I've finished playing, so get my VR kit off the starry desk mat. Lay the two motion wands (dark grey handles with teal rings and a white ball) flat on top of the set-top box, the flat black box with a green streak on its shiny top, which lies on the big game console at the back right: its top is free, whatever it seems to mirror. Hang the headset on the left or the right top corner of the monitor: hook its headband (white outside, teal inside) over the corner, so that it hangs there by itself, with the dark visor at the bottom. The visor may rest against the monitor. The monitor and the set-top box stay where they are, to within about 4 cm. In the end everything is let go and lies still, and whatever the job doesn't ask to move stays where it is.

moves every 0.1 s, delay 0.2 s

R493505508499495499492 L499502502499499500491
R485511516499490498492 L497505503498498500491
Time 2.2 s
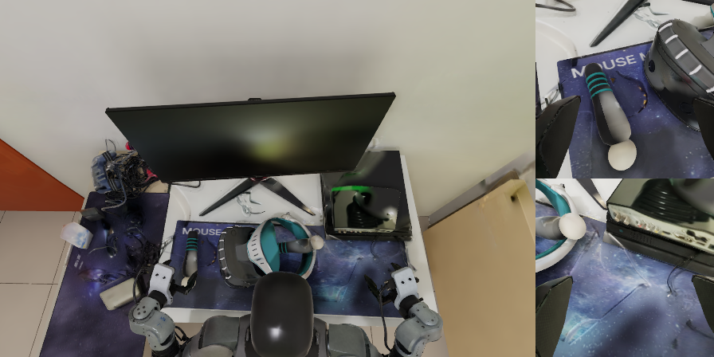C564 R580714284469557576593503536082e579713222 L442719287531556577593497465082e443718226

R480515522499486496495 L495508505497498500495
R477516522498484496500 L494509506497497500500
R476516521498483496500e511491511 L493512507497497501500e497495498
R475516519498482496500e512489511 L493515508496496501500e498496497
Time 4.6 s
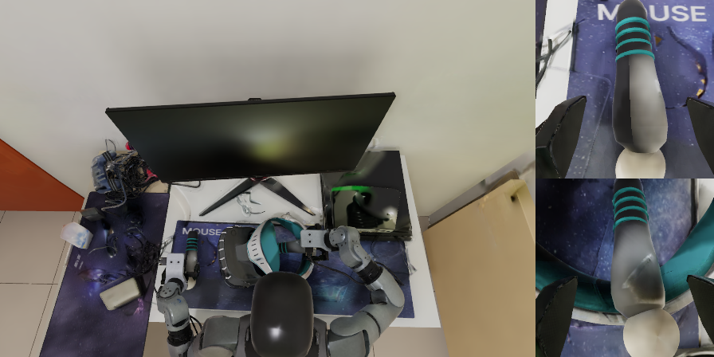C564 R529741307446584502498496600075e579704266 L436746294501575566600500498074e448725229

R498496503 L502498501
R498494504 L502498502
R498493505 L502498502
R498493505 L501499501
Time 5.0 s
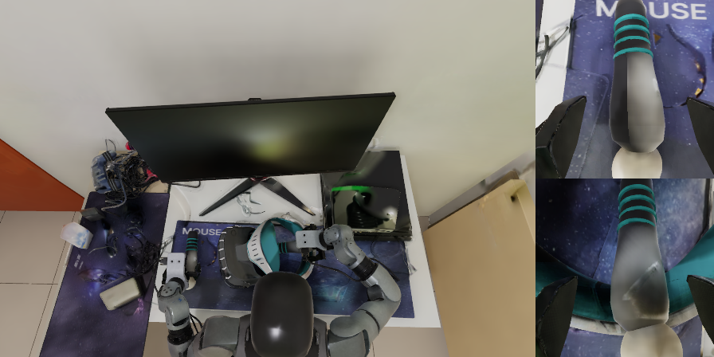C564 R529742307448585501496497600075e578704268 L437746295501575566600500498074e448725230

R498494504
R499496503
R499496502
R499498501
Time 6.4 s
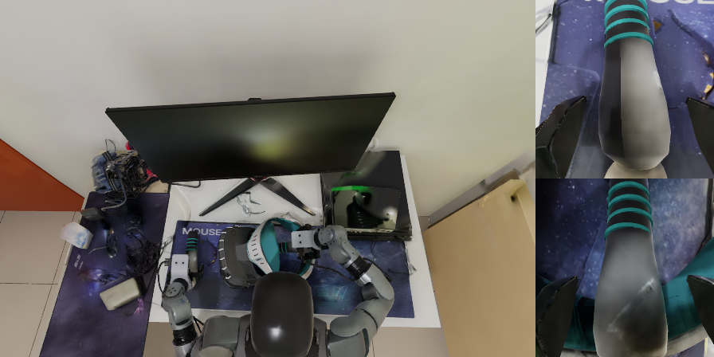C564 R526750309447585503495494600075e575708269 L438755295503574567600499496074e452726227

R501505497 L498501499
R501505497 L498502498
R501505497 L498502498
R500503498 L499501499
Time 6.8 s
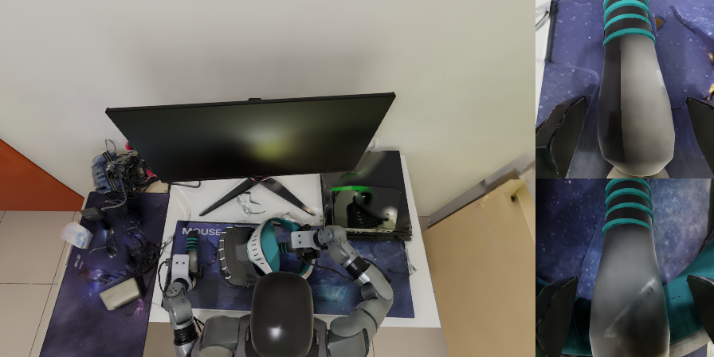C564 R526750309447585503495494600075e575708268 L438755296503574567600500496074e452726227

R500502499
hold
hold
hold
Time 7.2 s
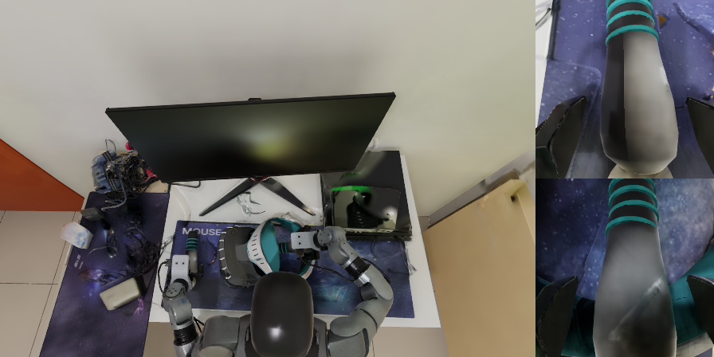C564 R526751309447585502495494600075e575709268 L437756295502574567600500497074e452726227

R500500499500500500460 L500500500500500500460
R500500499499500500460 L500500500500500500460
R500500499500500500460 L500500500500500500460
R500500500500500500460 L501500500500500500460
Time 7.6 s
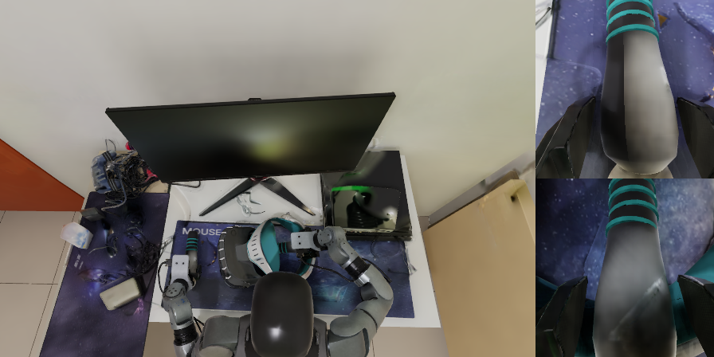C564 R526751309447585502495494600042e575709268 L437756295502574567600500497053e452726227

R500500500500500500460 L501500500500500500460
R501500500499500500460 L501500500500500500460
R500500500499500500460
hold
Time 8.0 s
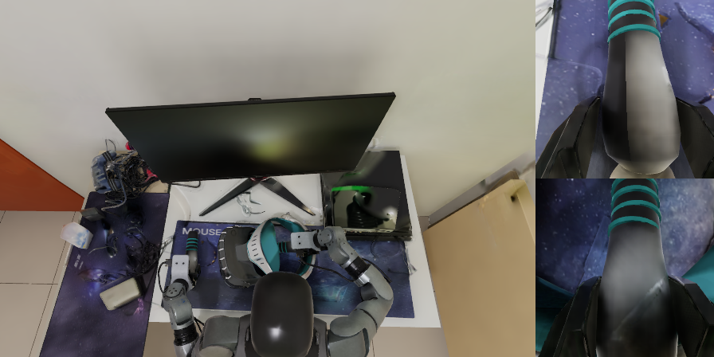C564 R526751309447585502495494600042e575709268 L437756295501574567600500498053e453726227

hold
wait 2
R503490500500502500490 L501487505501501501490
R506480500 L502474510502503501490
R517466501500507500490 L508457525508511505490
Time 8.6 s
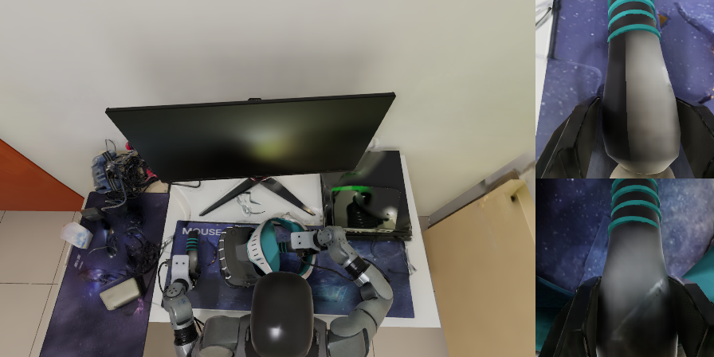C564 R526751309448585502495495600042e575707268 L438755295501575566600500497053e451726228

R524456504500510500490 L515447538513519508490
R532453505500514500490 L527447546517526511490
R535454506501516500490 L535451548518531513490
R542458509502519501490 L546456545517533513490
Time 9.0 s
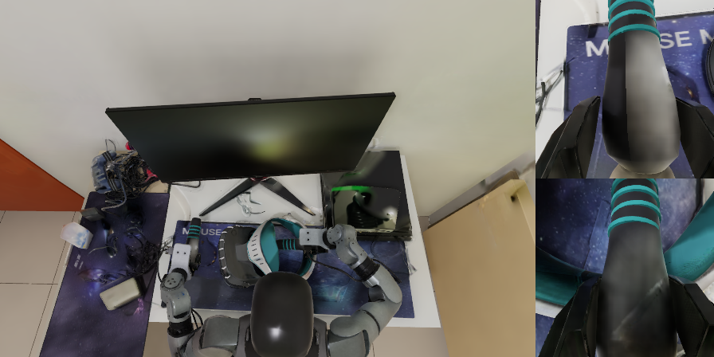C564 R536740309451587506508498600042e580702266 L441739307508566575597512479053e445723237

R545461511502521502490 L551458542517533514490
R550465516504524503490e515473484 L556465532514531512490
R553466520505527503490e512474485 L556470525513528511490
R551472523507527504490 L554475518511525510490
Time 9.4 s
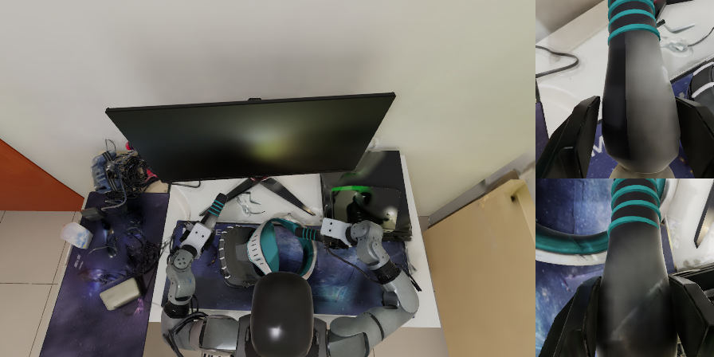C564 R555726313456587521537496593042e586694262 L461722323532552579575537445053e439718250

R547477525508526505490 L551478514510523509490
R547482526509526504490 L548480510509521509490
R546485526509525504490 L547482508509520509490
R543489525509524504490 L546484505510520509490
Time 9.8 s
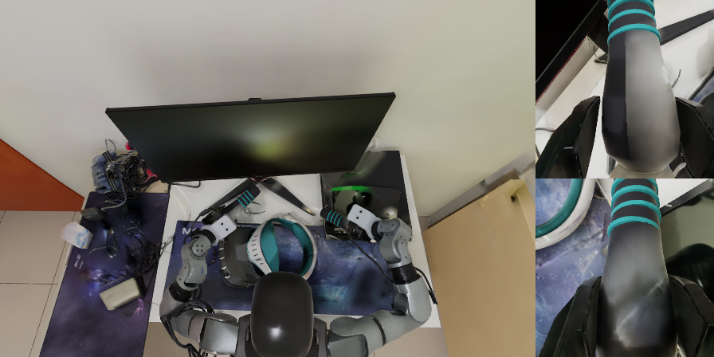C564 R570721320461584538561493579042e588690259 L478715327547548574555549433053e439714260

R541492525510523504490 L544486504511519510490
R539495525511522502490 L543486502512519510490
R538498525511521502490 L544485501512520510490
R533504523510518501490 L545485500512520510490
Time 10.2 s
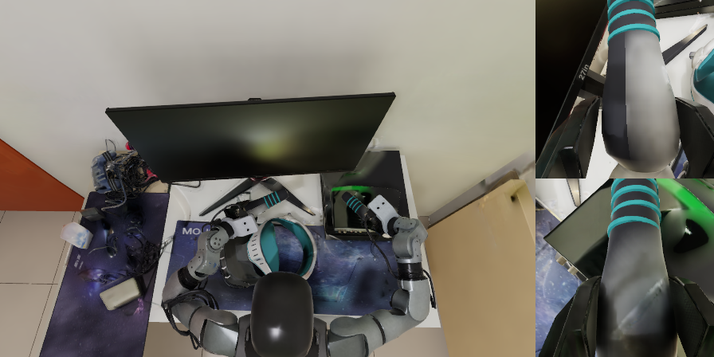C564 R583721328469579554582493557042e587692260 L495710328560546565531562428053e441709270

R530509521509516501490 L546485500512520509490
R522511515507511500490 L540487500511517509490
R516511511506507499490 L534488500511514508490
R510507508505503498490 L525489501509510506490
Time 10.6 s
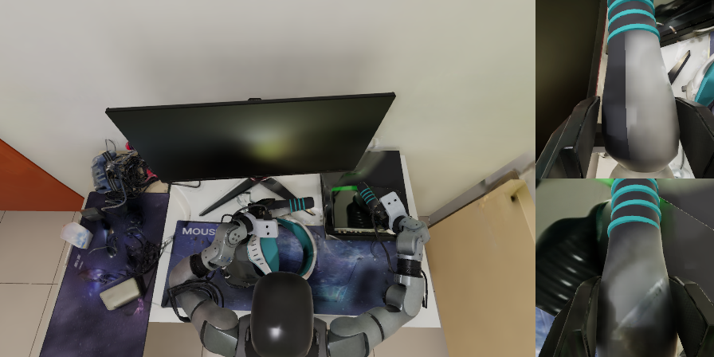C564 R592728334479574564592493539042e585696263 L513706326571546553502574432053e447705279

R507506505504502498490 L519489502508507504490
R505502503503501498490 L510490504505503501490
R504500501 L504490504504501500490
R503500500 L500490505503499499490
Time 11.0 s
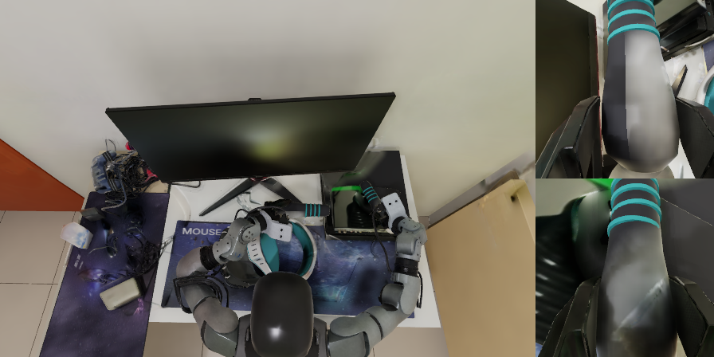C564 R594730336480571567592491537042e584698263 L520706325573548548491577436053e450703282

R503500500 L499489505504499499490
R503500500 L499489505504499498490
R503500499 L499489505504499498490
R503500499 L499490505503499498490
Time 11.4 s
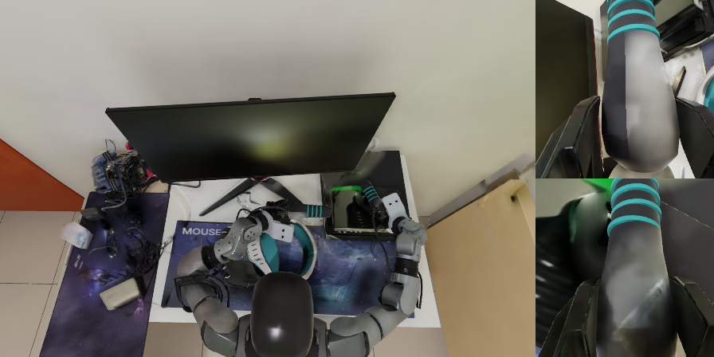C564 R594730336480571568592490537042e584698263 L520706325573549548491577436053e451703283

R502500499 L499492504
L499496502
hold
hold
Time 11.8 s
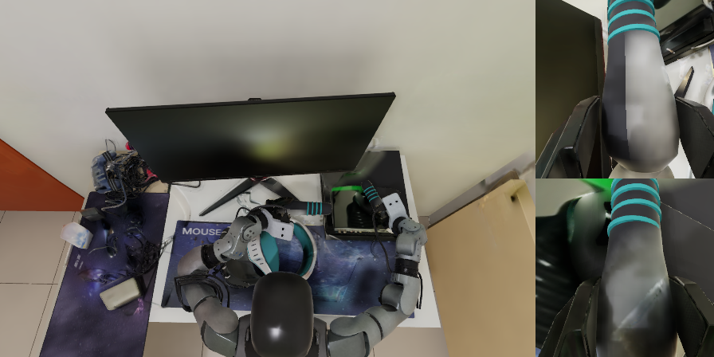C564 R594730336481571568592490537042e584698263 L519703326573546550493578438053e451702283

hold
hold
R500500500500500500531
R500500500500500500531
R500500500500500500527
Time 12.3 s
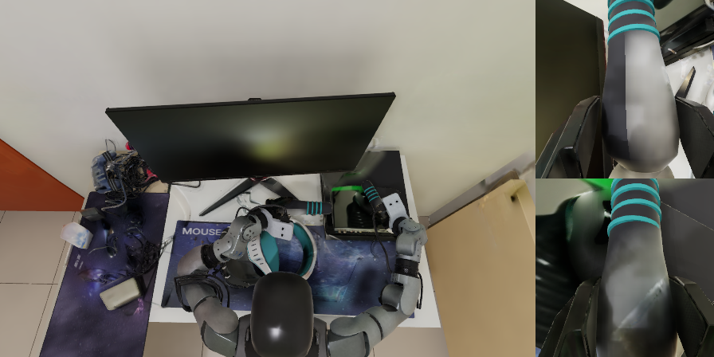C564 R594731336482571568593489536045e584698263 L519703326574546550493579439053e451702283

R498497502501499500508
R498497502
R498498502
R499498502
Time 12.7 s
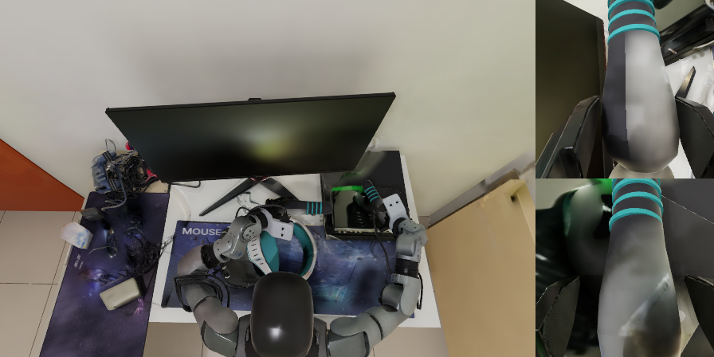C564 R595731335482572567593490536071e584698263 L519703326574546550493579439053e451702283

R499498502
hold
R498485498501499499500
R496470495502497498500
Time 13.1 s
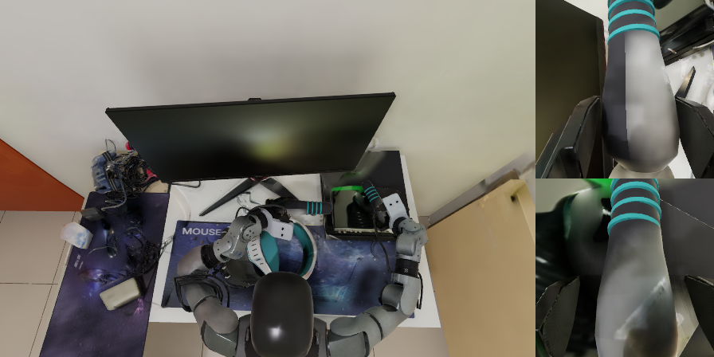C564 R595730336482571568592489536071e585697262 L519703326574546550493578438053e451702283

R487460494504492496500
R480460494507488495500
R471465496509483493500
R465468497511480491500
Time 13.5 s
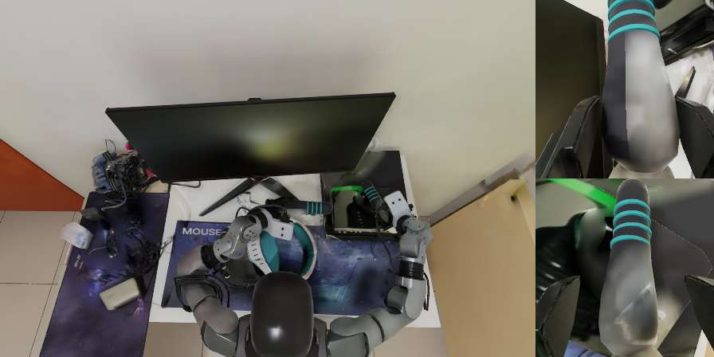C564 R591718334480569570587480545071e587694260 L519703326574546550493578438053e451702283

R458471496514477489500
R455472494515475487500
R453473490515474487500
R453474486515474487500
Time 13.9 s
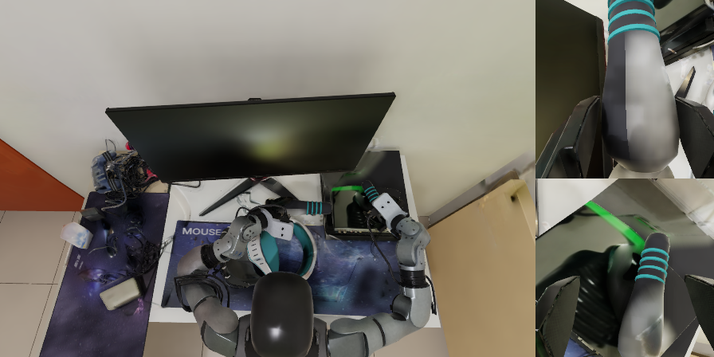C564 R579710332471563572571464561071e589693256 L519703326574546550493578438053e451702283

R453478481514475488500
R453479478513476489500
R452479476514477490500
R452481475514478490500e500505494
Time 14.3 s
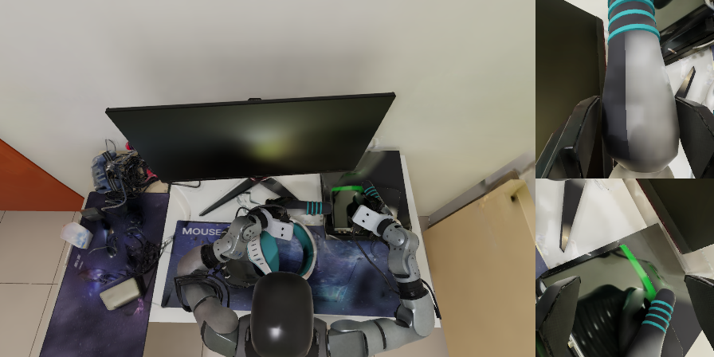C564 R561702325456557570539442572071e590693251 L519703326574546550493578438053e451702283

R454484478515480492500e499508498
R459487483515482492500
R468492489513486494500
R475495495511490496500
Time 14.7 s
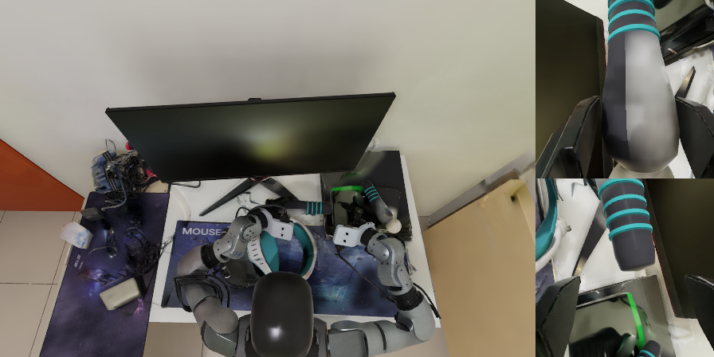C564 R546697318445551566517429569071e590694250 L519703326574546550493578438053e451702283

R487499498506495498500
R495500501503499500500
R501500502
R502500502
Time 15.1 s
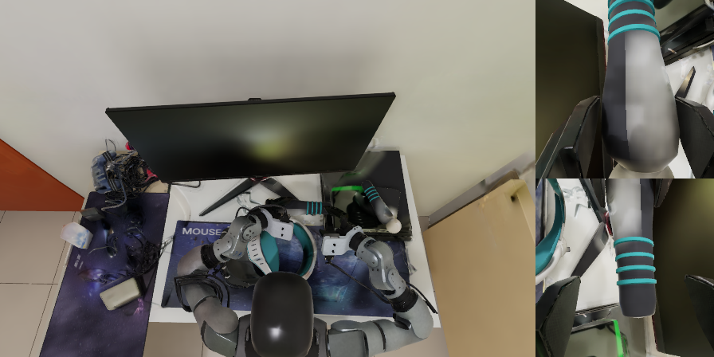C564 R539696316440547565507422563071e590695251 L519703326574546550493578438053e451702283

R503500502
R503500502
R503500502
R502499501
